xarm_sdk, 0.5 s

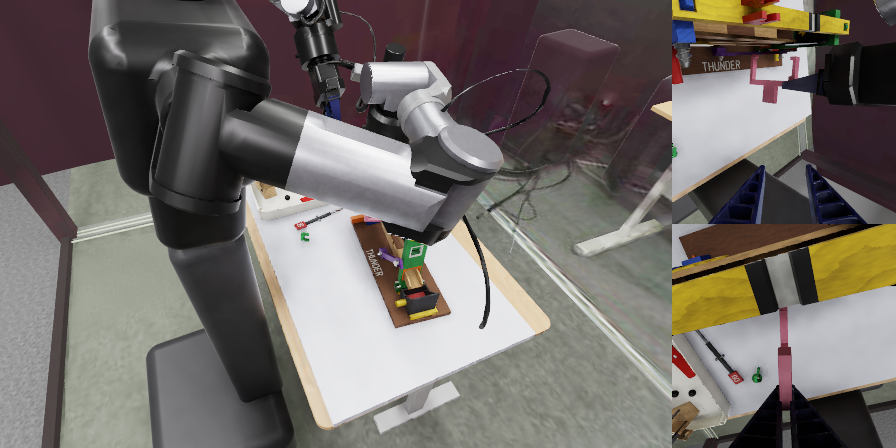R 295 -40 234, -1 11 -99, -36 -93 -10, 8. L 270 78 335, 3 -71 -70, -10 -70 71, 32. Camera -19 -605 821, 26 64 -72, 92 -38 0
right.set_servo_cartesian([294.9, -40.2, 234.2, -174.3, 2.9, -20.8])
right.set_gripper_position(64)
left.set_servo_cartesian([270.4, 77.7, 335.3, 134.6, -5.3, -3.0])
left.set_gripper_position(264)

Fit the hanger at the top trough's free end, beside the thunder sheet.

right.set_servo_cartesian([302.9, -30.2, 234.0, -178.7, 0.5, -9.6])
right.set_gripper_position(0)
left.set_servo_cartesian([270.4, 77.7, 335.4, 134.5, -5.3, -3.0])
left.set_gripper_position(266)
